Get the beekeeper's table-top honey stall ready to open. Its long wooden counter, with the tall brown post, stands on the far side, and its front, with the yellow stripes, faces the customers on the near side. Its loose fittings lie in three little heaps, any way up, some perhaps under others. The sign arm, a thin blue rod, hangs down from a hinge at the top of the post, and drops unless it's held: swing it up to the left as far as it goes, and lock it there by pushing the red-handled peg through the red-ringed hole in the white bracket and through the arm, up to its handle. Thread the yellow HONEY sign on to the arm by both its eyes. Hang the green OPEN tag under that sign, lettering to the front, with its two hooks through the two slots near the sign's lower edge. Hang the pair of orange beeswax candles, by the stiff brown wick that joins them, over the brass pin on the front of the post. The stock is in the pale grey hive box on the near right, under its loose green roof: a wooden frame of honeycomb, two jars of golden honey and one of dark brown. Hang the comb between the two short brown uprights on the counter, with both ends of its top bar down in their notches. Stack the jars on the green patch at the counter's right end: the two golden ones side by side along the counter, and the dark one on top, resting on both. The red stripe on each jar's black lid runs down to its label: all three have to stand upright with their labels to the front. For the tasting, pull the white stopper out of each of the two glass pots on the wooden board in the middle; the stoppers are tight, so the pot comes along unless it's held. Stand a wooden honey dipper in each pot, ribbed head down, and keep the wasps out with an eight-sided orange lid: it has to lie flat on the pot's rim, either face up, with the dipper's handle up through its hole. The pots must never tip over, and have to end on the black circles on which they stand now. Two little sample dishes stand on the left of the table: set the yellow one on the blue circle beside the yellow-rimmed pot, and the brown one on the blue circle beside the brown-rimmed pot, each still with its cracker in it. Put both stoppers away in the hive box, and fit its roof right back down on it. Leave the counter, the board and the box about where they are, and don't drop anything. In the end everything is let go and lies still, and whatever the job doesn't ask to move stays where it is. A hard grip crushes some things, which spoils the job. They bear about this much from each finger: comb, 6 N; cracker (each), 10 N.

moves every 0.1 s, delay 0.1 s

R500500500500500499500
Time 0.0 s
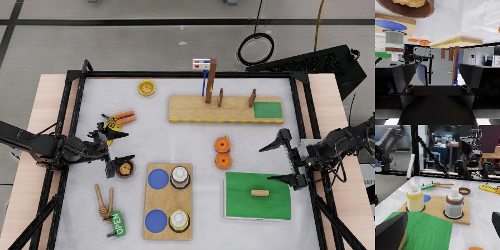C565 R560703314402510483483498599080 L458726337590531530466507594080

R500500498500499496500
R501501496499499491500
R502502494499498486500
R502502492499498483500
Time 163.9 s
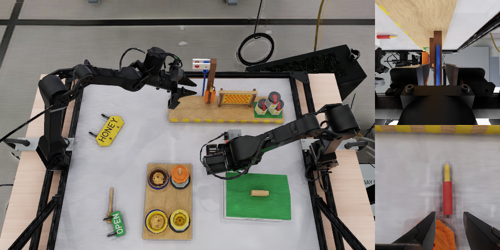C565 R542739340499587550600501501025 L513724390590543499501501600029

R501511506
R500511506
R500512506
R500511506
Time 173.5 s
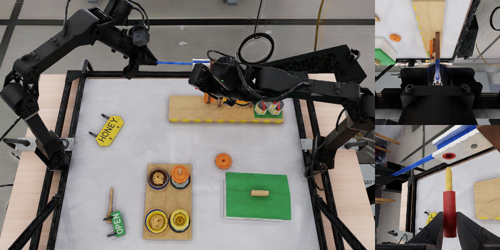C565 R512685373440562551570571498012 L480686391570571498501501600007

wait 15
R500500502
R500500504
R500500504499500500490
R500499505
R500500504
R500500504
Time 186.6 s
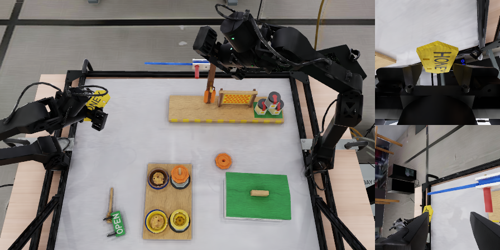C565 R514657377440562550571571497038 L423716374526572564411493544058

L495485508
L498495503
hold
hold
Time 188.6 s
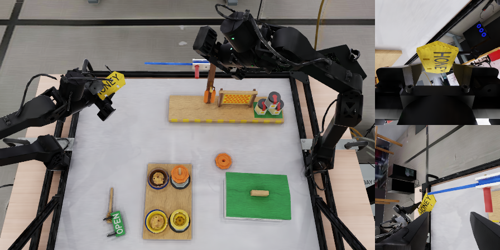C565 R514657377440562550571571497038 L440711387546553572441457569058

L522495510520516509490
L520494509521515510490
L519494508522514510490
L517493507523513510490
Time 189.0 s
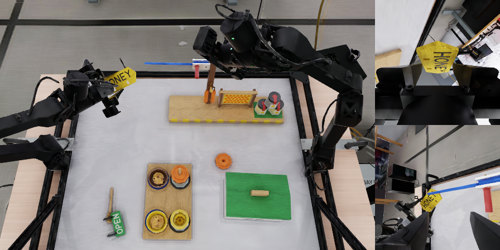C565 R514657377440562550571571497038 L447709391554540574461434564058

L515492505524512510490
L514492503524511510490
L512492501523509510504
L509492500523508509500
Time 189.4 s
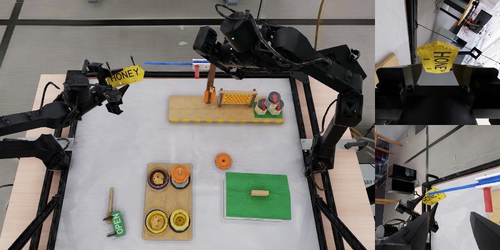C565 R514657377440562550571571497038 L453706392562523575481412544058

L507492499522507509490
L505493499520505508490
L505493498518504507504
L503495497516503507500
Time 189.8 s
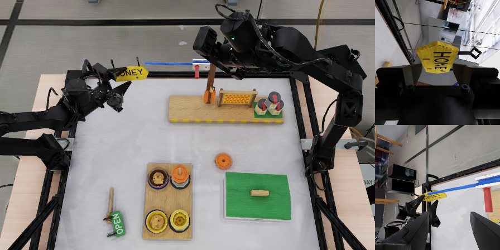C565 R514657377440562550571571497038 L455703392567510574494402518058

L502495497515502506490
L501496498512502504490
L501496498508501503504
L501499499504501502500
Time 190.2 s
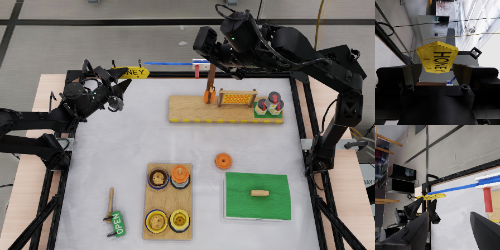C565 R514657377440562550571571497038 L456700391569501572500400501058

L501501499502500501490
hold
L500501500500500500504
hold
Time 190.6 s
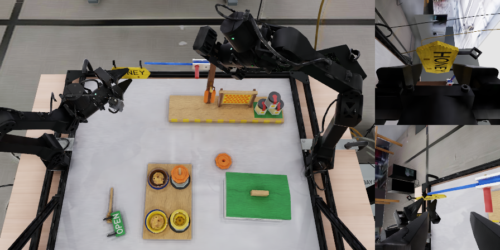C565 R514657377440562550571571497038 L456700391569501572501400500058

L500500500500500500490
hold
hold
L499500500500500500504
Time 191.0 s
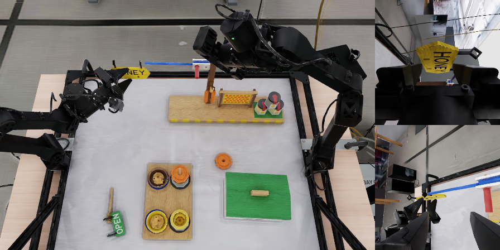C565 R514657377440562550571571497038 L456701391569501572501400500058

hold
L500500500500500500490
hold
hold
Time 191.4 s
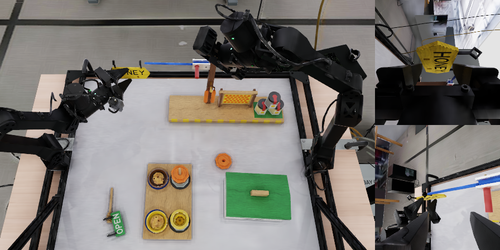C565 R514657377440562550571571497038 L456701391569501572502400500058

L500500500500500500504
hold
L500500500500500500490
R499500500500499500500
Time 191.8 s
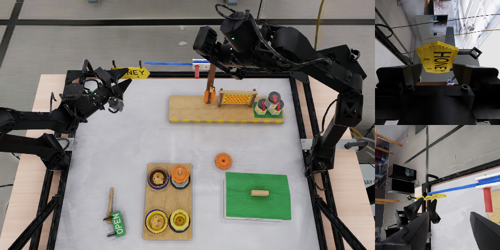C565 R514657377440562550571571497038 L456701391569501572502400500058

R497501500502497500500 L500500500500500500504
R494503500506495500500
R491505500509492499500 L500500500500500500490
R490506500512490498500
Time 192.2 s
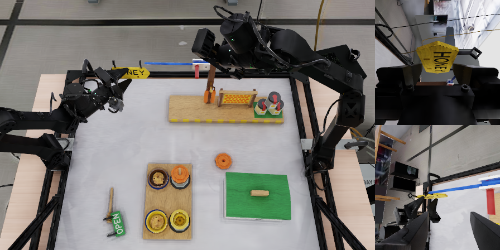C565 R512658377437559550571570507038 L456701391569501572502400500058

R489507499514488497500
R489510499516487497500
R490512498518487497500 L500500500500500500504
R492513497520487497500
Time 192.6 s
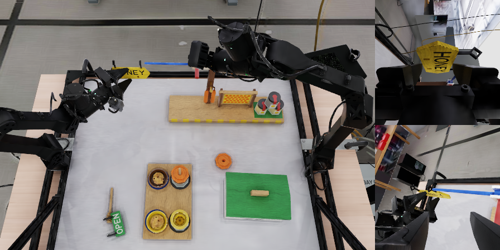C565 R507662377430551550570563534038 L456701391569501572502400500058

R493514496522487497500 L500500500500500500490
R496514496523487497500
R499514495523488497500
R501515494523488497500 L500500500500500500504
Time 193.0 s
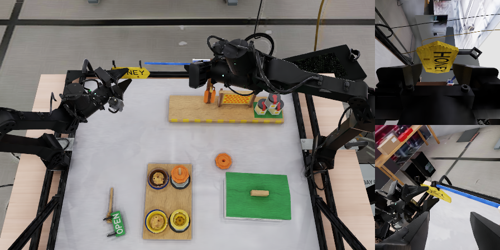C565 R506668375421536550562542566038 L456701391569501572502400500058

R503515493523489497500
R506515493522491497500 L500500500500500500490
R508514493521493497500
R509512494519494498500
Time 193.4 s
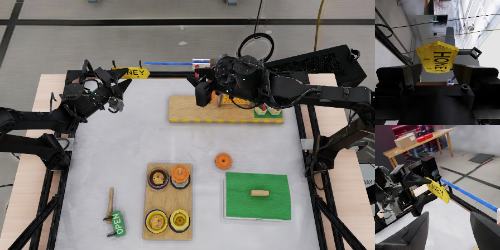C565 R507674372417526549554520582038 L456701391569501572502400500058

R508511494516495498500
R507508495513496499500 L500500500500500500504
R506506496510497499500
R504503497506498500500 L500500500500500500490
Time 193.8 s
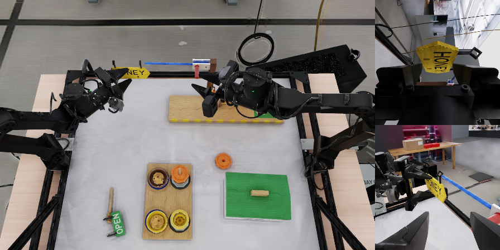C565 R510677370414518548549503587038 L456701391569501572502400500058

R502501499
hold
hold
L500500500500500500504
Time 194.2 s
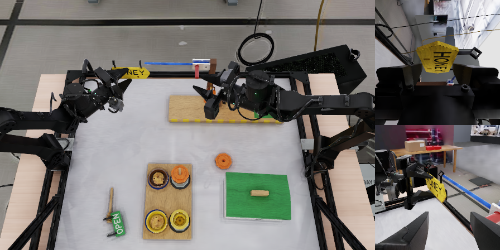C565 R511678369414517548549501587038 L456701391569501572502400500058

hold
L500499500500500500490
hold
L502500500
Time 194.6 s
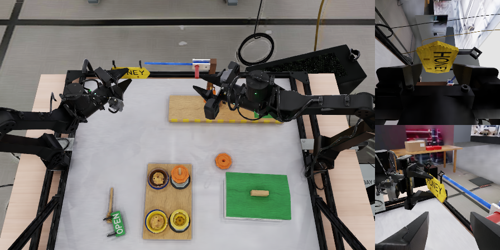C565 R511677369414517548549501587038 L456701391569501572502400500058

L503499499500501499504
L504500498
L504501499499501500490
L504500500
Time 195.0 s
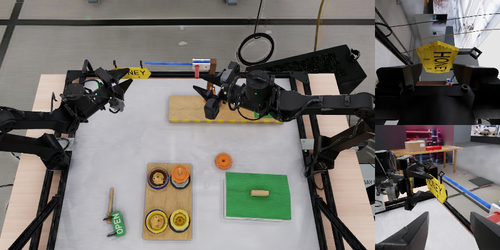C565 R511677369414517548549501587038 L458700390570501571501400500058

L504499500
L504500500500500500504
L504501501
L504500501500500500490
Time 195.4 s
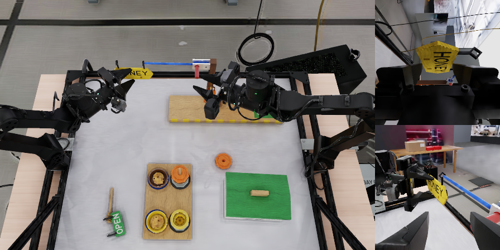C565 R511677369414517548549501587038 L459701390570501571501400501058

L504500500
L504500500
L504500500500500500504
L504499500
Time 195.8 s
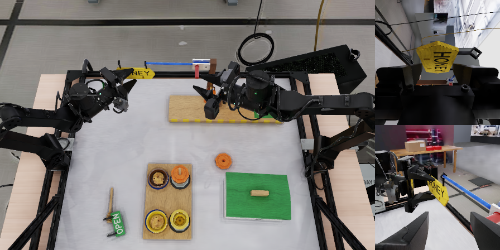C565 R511677369414517548549501587038 L461701390571501571501400501058

L504500500500500500490
L505500500
L505500500
L504499500500500500504
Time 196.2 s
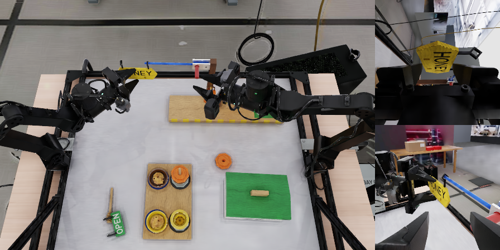C565 R511677369414517548549501587038 L463701390571501571501400501058

L504499500
L504500500500500500490
L504500501
L504499501500500499504
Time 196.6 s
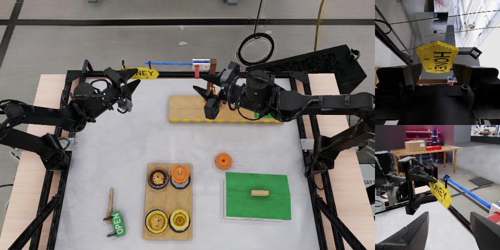C565 R511677369414517548549501587038 L464701391571501571501400501058

L504500500
L504500500500499500490
L504500500
L504500500
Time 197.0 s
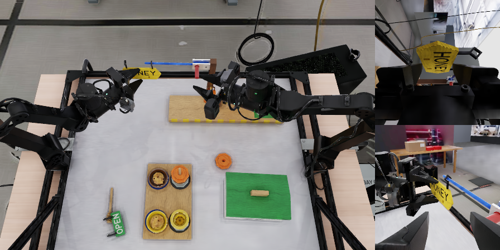C565 R511677369414517548549501587038 L466700390570501571501400501058

L505500500500500500504
L504500500
L504500500500500500490
L504500500
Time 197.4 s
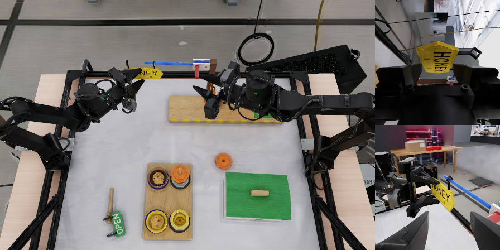C565 R511677369414517548549501587038 L468701390570501571501400501058

L504500500500500500504
L504499501
L504500500500500500490
L504500500
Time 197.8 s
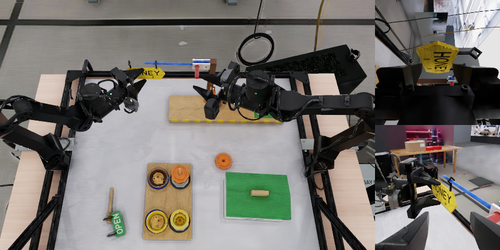C565 R511677369414517548549501587038 L469701391570501571501400501058

L504500500500500500504
L504500500
L505499500500500500490
L505500500
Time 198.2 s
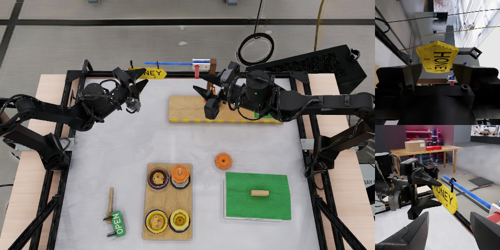C565 R511677369414517548549501587038 L471700391570501571501400501058

L504500500500500500504
L504501499
L504500500500500500490
L504500501
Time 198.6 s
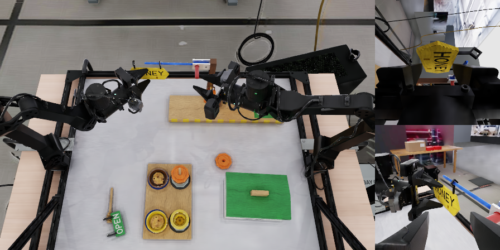C565 R511677369414517548549501587038 L473701390570501571501400501058

L504500500500500500504
L504499500
L505499500500500500490
L504500501
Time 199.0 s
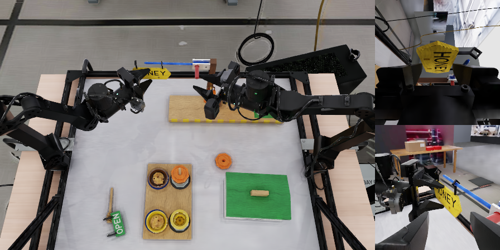C565 R511677369414517548549501587038 L474700390571501571501400501058

L504501500500500500504
L504500500
L504500500500500500490
L504500500
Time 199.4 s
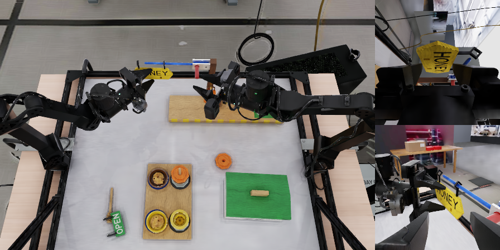C565 R511677369414517548549501587038 L476701390571501571501400500058

L504501500500500501504
L504499500
L504499500500500500490
L504500500
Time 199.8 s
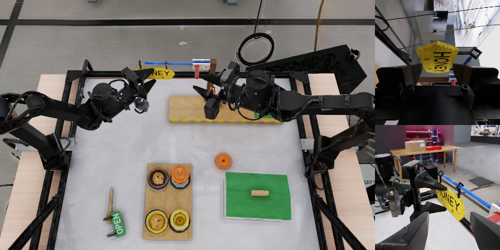C565 R511677369414517548549501587038 L478701390571501571501400501058

L504500500500499500504
L505500500
L505500500500500500490
L504500500
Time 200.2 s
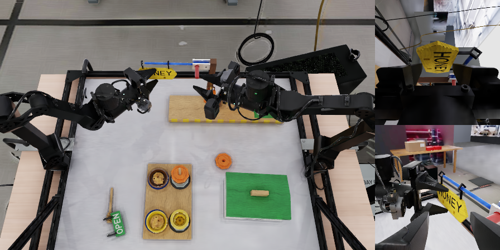C565 R511677369414517548549501587038 L479701390570501571501400500058

L504500500500500500504
L504499501
L504500501500500500490
L504499500
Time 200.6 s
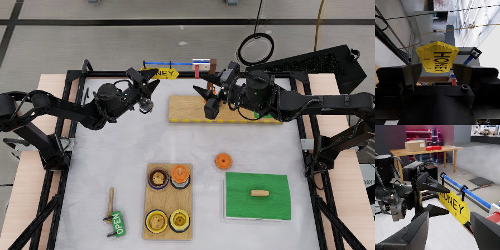C565 R511677369414517548549501587038 L481700391570501571501400500058

L504500500500500500504
L504500500
L503500501500500500490
L503500500
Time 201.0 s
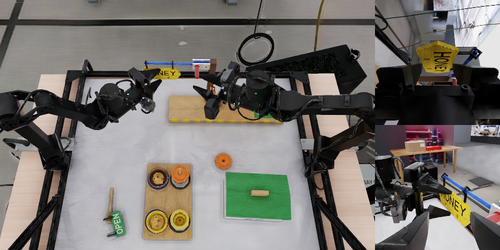C565 R511677369414517548549501587038 L482701390571501571501400500058

L502500500500500500504
hold
L500500500500500500490
hold
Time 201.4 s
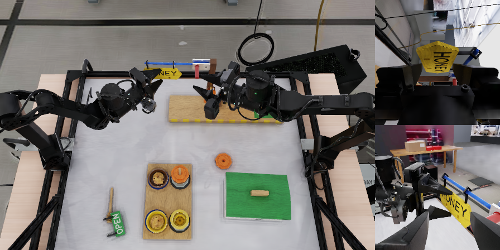C565 R511677369414517548549501587038 L483701390571501571501400500058

L500500500500500500504
hold
L504500500500500500490
L509501500
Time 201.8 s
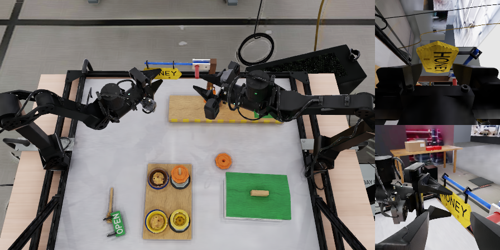C565 R511677369414517548549501587038 L483701390571501571501400500058

L510501500500500500504
L507501500
L503500500500500500490
hold
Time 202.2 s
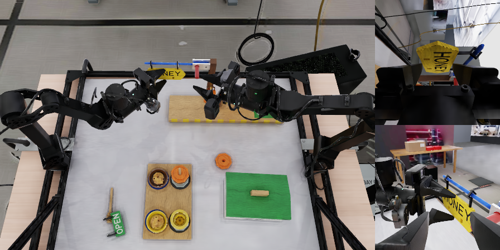C565 R511677369414517548549501587038 L486701390571501571500400500057

L500500500500500500514
L500500500500500500514
L500499500500500500510
hold
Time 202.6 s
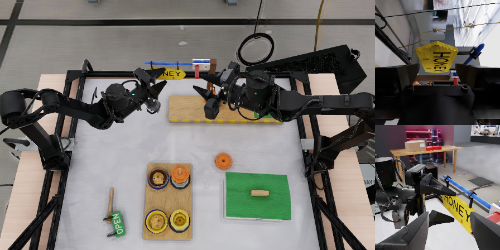C565 R511677369414517548549501587038 L486701390571501571501400500070

hold
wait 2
L496501496
L492501493
L491498491
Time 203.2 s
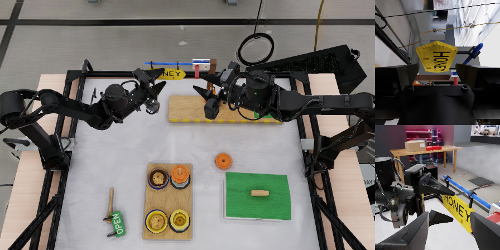C565 R511677369414517548549501587039 L485701389571501571501400500070

L492494492
L493482486
L492471481
L493465477
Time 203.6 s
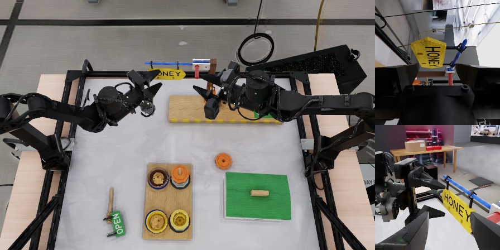C565 R511677369414517548549501587039 L482694383571500571500400500070

L493466477499500500500
L492466477
L492467477
L492466477
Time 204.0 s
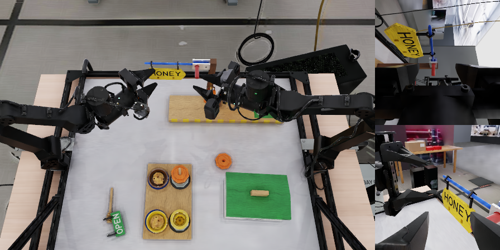C565 R511677369414517548549501587039 L480680374571500571500400500070

L493466476
L495479486499500501479
L498492496499499501479
L500500501500500500487
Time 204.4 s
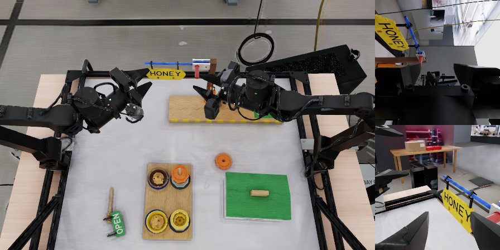C565 R511677369414517548549501587039 L478671369570501571501400501051

hold
hold
hold
hold
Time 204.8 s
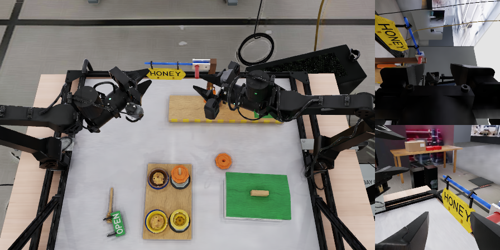C565 R511677369414517548549501587039 L478670369570500571500400500049

L502503498499500501500
L507505493498502502500
L514510487496506504500
L520514481495509506500
L526520474493511509500
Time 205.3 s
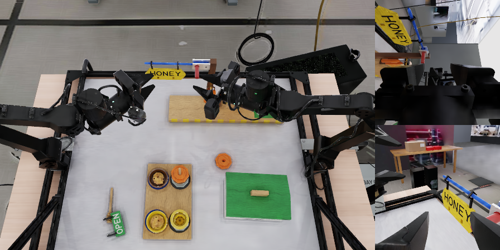C565 R511677369414517548549501587039 L484675362576510564508400506049

L529526466491512511500
L529531459489514513500
L528536452488515515500
L524539446487515517500
